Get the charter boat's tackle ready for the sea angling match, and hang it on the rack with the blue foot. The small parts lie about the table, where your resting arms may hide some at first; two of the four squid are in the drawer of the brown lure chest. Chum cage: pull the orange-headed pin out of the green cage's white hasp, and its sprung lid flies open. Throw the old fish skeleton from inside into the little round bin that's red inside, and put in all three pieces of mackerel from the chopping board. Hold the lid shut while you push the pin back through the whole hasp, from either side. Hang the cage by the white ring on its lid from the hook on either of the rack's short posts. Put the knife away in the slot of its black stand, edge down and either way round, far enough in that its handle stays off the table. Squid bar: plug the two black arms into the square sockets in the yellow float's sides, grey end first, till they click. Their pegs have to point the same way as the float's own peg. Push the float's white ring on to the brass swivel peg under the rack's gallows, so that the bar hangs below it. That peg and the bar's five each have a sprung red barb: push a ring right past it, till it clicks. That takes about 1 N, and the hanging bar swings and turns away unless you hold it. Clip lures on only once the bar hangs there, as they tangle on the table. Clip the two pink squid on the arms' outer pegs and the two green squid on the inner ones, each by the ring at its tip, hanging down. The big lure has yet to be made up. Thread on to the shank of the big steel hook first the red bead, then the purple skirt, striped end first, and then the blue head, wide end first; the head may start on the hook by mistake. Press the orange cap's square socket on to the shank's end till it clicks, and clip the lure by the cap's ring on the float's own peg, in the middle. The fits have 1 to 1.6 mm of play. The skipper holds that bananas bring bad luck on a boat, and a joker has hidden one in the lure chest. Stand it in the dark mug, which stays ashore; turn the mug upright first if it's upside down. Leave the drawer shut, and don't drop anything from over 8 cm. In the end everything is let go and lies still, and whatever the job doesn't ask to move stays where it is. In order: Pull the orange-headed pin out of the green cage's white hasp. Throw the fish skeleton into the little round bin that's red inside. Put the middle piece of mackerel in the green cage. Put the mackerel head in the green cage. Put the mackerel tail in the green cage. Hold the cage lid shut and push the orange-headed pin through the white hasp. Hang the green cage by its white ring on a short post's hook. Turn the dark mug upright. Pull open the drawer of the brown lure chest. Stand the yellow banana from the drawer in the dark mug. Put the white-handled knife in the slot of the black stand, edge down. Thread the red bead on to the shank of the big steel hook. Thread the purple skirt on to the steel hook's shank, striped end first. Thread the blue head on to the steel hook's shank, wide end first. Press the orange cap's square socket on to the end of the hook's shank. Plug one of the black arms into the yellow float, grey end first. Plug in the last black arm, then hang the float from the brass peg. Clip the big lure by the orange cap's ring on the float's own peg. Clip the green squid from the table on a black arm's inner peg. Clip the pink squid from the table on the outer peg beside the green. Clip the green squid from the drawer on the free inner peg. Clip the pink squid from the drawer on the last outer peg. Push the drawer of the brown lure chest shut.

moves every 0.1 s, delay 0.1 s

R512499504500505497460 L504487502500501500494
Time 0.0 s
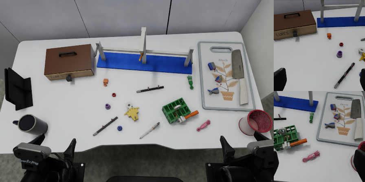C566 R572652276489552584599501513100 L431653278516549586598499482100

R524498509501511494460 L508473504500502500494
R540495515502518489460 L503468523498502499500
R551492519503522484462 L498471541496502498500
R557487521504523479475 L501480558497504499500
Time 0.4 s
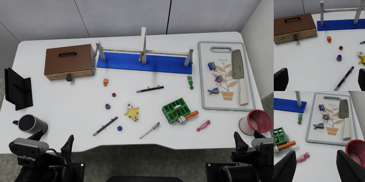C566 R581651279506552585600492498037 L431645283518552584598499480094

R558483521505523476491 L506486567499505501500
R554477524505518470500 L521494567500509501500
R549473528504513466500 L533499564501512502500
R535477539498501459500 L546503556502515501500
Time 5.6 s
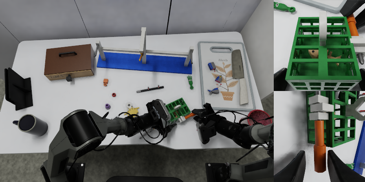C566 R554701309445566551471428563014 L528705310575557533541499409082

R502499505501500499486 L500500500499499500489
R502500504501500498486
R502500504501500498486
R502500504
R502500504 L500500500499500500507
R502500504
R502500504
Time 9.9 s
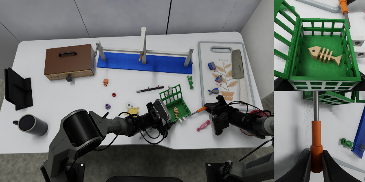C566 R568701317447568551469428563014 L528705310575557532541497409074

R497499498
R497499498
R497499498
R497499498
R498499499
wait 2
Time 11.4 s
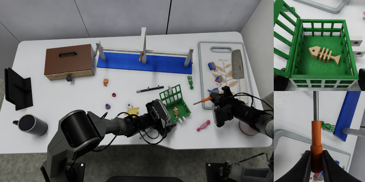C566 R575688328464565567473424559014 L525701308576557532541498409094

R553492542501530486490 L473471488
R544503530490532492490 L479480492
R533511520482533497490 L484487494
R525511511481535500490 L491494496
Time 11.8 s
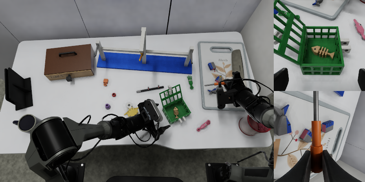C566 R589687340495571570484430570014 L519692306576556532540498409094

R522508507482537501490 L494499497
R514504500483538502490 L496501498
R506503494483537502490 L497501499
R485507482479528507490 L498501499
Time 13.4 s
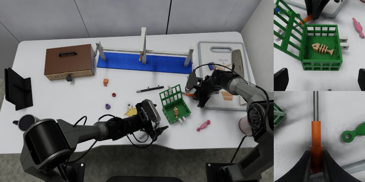C566 R558706331478597510535498594014 L517691305576557532541497409094

R495503497
R495501496499498501514
R495501495499498501512
R495500495499498501509
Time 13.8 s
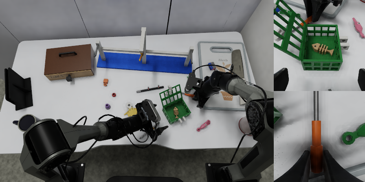C566 R558707331478597511535497594024 L517691305576557532541497409094

R495501495
R495500495
R495500495
R496501494
R495501494
R495500495
R495500495
R496500495
R495500495
R495500495
R495500495
R495500495
R496500495
R496500495
R498500496
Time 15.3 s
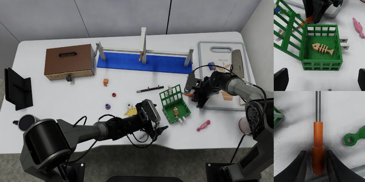C566 R557707331477597511534498594025 L517691305576557532541497409094

R498500497
R498499497
R498499497
R498499498
R498499498
R499499497
R499499497
R498499498
R499499498
R499499498
R499499497
R498499497
R499499498
R499499498
R499499498
R500491497 L491494510500497501466
R501482496 L482487519501493501466
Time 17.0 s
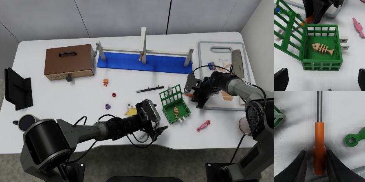C566 R557707331477597510534498594025 L517691305575557533541498409080

R500470495500496499506 L468480529501488502481
R500462494500492498506 L459475533501485503500
R492462489503477494500 L451473534500483503500
R484465484505464490500 L447473532500482503500
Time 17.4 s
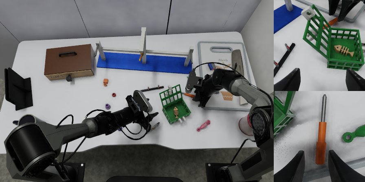C566 R556697329477597510526497597030 L505682316568558545555500416061

R477470479506452486500 L443475527499482503500
R475473477507446484500 L441476523499482503500
R474480477508443483500 L439477518499482503500
R474485477509443483500 L438477514499482503500
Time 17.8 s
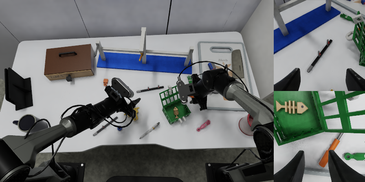C566 R546689322487599507468489594030 L485673325555560558572502430061

R475495477509443483500 L437478508499482503500
R476502476508443483500 L436479504498481503500
R480505480507450485500 L436481498498481503500
R482504485507458488500 L436482493497480502500
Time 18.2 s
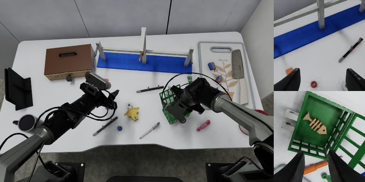C566 R538689315498600510421493561030 L466665328541561568584504446061

R487502491506469492500 L437484486497480502500
R490501495505478494500 L437486481497480501500
R495499498504487497500 L441488473496480500500
R499499500503493498500 L444490466496481499500
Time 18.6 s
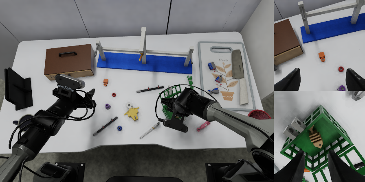C566 R533690311503599515404498529030 L441658323520563575595505470061

R501499501502497499500 L457494464495485498500
R501498501 L469498465495488497500
R501498501 L483500473496493497500
R501497501 L491500479497496497500
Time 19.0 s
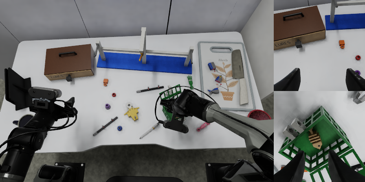C566 R533690311503599515404499528030 L427656311509565575599501487061

R500497502 L497500488498499498500
R500497501 L500501495
R500497501 L502501499
R501497502 L502501500
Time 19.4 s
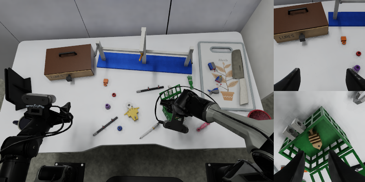C566 R533690311503599515404499527030 L426655308509565575599500488061

R501497502 L502501500
R501497502 L502500500
R501497502 L502500500
R501497502 L502500500
R501497502 L502500501
R501498501 L502500501
L502500501
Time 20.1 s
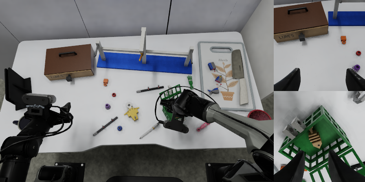C566 R533690311503599516404499527030 L426655308509566575599500488061

hold
L502500501
L502500501
L502500501
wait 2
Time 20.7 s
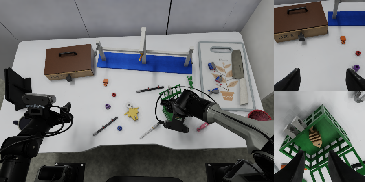C566 R533690311503599517404499526030 L427655308509565575599499488061

hold
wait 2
R500506503499499499500
R501512505498498498500
R502523507498496498500
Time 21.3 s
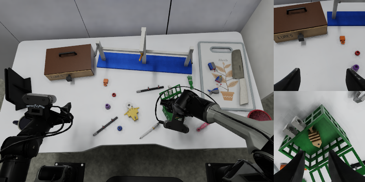C566 R533691311503599516403499525030 L427655308510566575599499488061

R503532509497496497500
R504534509498497498500
R504533506
R504526504
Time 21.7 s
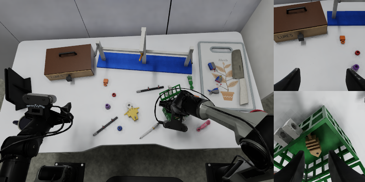C566 R533700314504599515402501521030 L427655308510566575599499488061

R503521504
R503513503
R503510501
R503509500498502499469
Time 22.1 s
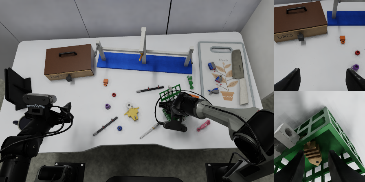C566 R533703315504599516402501520030 L427655308510566575599499488061

R504509500498502499469
R502509499498502500484
R505510497497502498500
R506510496497502497500
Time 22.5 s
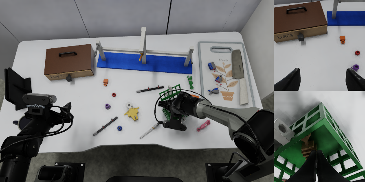C566 R532703316502598517402499520000 L427655308510566575599499488061

R507510496497502497500
R507510496496502497500
R507510495496502497500
R507507496496501497500
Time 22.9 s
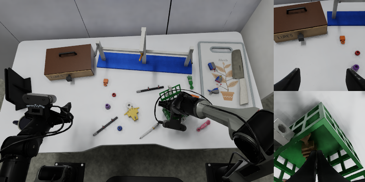C566 R532703316502598517402499520000 L427655308510566575599499488061

R506503496497502498500
R506503496497502498500
R506504496497502498500
R506504496497502498500
R506504496497501497500
R506504496497501497500
R506504496497502498500
R506504496497502498500
R506504496497502498500
R506504496497502498500
R506504497497502498500
R506504497497501497500
R506504496497501497500
R506504496497502498500
R506504496497502498500
R506504496497502498500
R506504496497502498500
R506504496497501498500
R506504496497501498500
R506504497497502498500
R506504497497502498500
R506504496497502498500
R506504496497502498500
R506504496497502498500
R506504496497502498500
R506504497497502498500
R505501498498502498500
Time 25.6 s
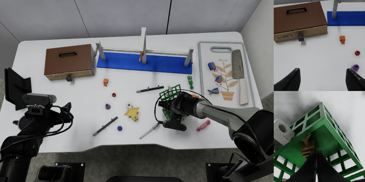C566 R532703316502598517402499520000 L427655308510566575599499488061

R503499499499501499500
R501496499500500499534
R499493500500499500534
R501494497499500499523
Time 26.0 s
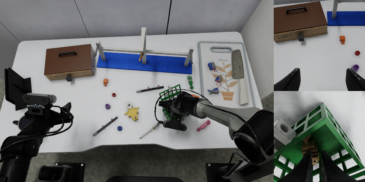C566 R533703315503599517402500520029 L427655308510566575599499488061

R503494495498502499505
R502495497
R500495499
R498496501
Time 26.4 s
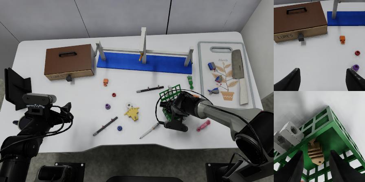C566 R534702314505599514402502522033 L427655308510566575599499488061

R497496501
R497496502
R497496502
R498496502
R497496502
R497496502
R497496502
R498496502
R498496502
R497497502
R497497502
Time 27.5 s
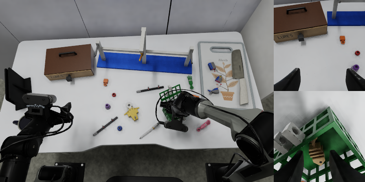C566 R534702314505599514402502522033 L427655308510566575599499488061

R498497502
R498497502
R498497502
R497497502
R497497502
R498498502
R498498501
R498498501
R499498501
R499498502
R499498501
R498498501
R498498501
R499501502
R499503502
R499506503
R499509503
R500512503
R500513504
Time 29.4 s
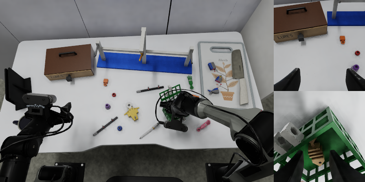C566 R534703314505599514402502522033 L427655308510566575599499488061

R501511503
R501508502
R501505502500499500466
R501505502500500499466
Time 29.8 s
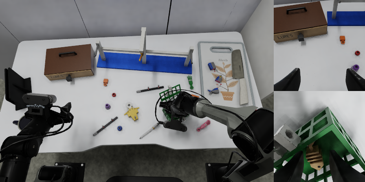C566 R534704314505599514402502522026 L427655308510566575599499488061

R501504502500500499481
R501504501500500500481
R501504502500499500481
R501504502
R501504501
R501501501
R501497501
R501498501
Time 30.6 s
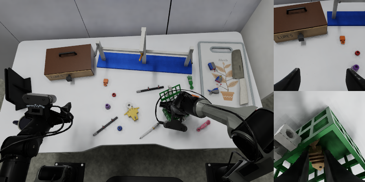C566 R534704315505599514402502521019 L427655308510566575599499488061

R500498502
R500498502
R500498502
R500498503
R500498503
R500499502
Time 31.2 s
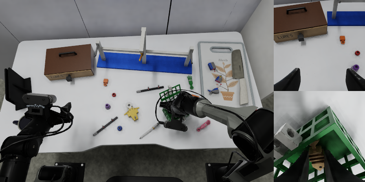C566 R534704315505599514402502521019 L427655308510566575599499488061

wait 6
R500491501501501500490
R500482501
R501471500502502499490
R502465498502503499490
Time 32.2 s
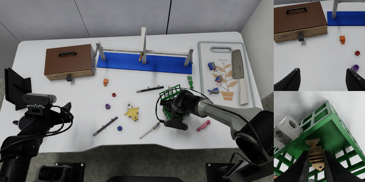C566 R534699316505599516403501523019 L427655308510566575599499488061

R510461496503510501490
R517460493503517503490
R530460490505530507490
R541461489506540510490
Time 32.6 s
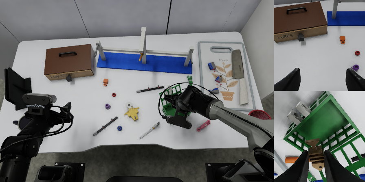C566 R539684315504598520408496538019 L427655308510566575599499488061

R550462487507547512490
R554464484506550512490
R555465484506551513490
R555466484506551513490
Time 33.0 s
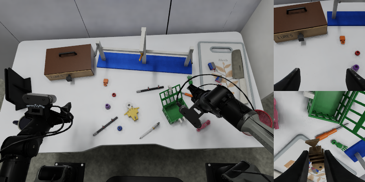C566 R556670311503596528443479579019 L427655308510566575599499488061

R555475484504551512490
R554483484502552512490
R553496485499552512490
R553505486497552512490
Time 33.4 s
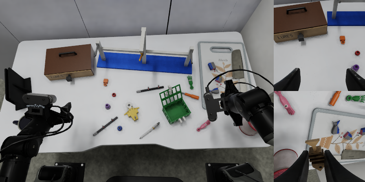C566 R576663306509596528500472596019 L427655308510566575599499488061

R553517487494552511490
R553525486492552512490
R552531486490552512490
R552533487490552513490
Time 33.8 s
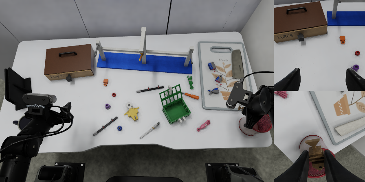C566 R594669300510599514558483579019 L427655308510566575599499488061

R545529490492545511490
R539523494494538509490
R528517497496527506490
R520513499498520504490
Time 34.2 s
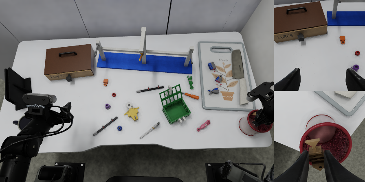C566 R608677296502600502589497546019 L427655308510566575599499488061

R511508501499512502490
R506505503500506501490
R503504504
R502504503
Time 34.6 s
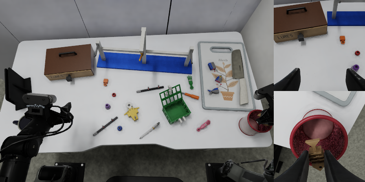C566 R610678296501600500593499537019 L427655308510566575599499488061

R502503503
R501503503
R501503503
R501503503
R501503503
R501503503
R501503503
R501502502
R501501502
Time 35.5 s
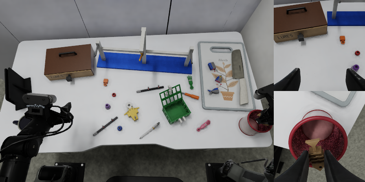C566 R610679296501600500593499536019 L427655308510566575599499488061

hold
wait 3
R501513503
R500526504
R499535502
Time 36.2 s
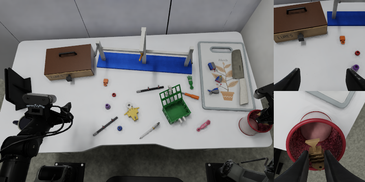C566 R611682298501600501593499536019 L427655308510566575599499488061

R498537500
R498530499
R498524498
R498514498
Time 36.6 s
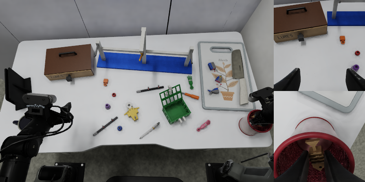C566 R611692298501600501594499535019 L427655308510566575599499488061

R498508497
R497504497499499500514
R497503496499499500511
R497503496498499500508
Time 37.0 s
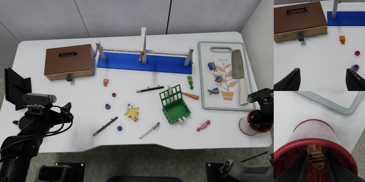C566 R611693298501600502594498535030 L427655308510566575599499488061

R497502496
R497502496
R497502496
R497502496
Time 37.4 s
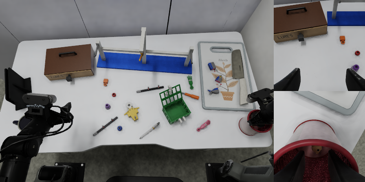C566 R611693298501600502594498534030 L427655308510566575599499488061

R497502496
R498502496
R499501497
R500501497
R500501498
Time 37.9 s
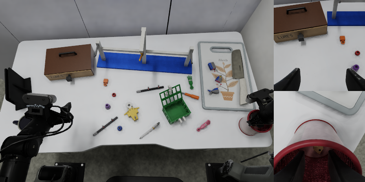C566 R610694298501600501594499535030 L427655308510566575599499488061

R500501498
R500501498
hold
R500501498
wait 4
R500491500
R500482499
R499468502
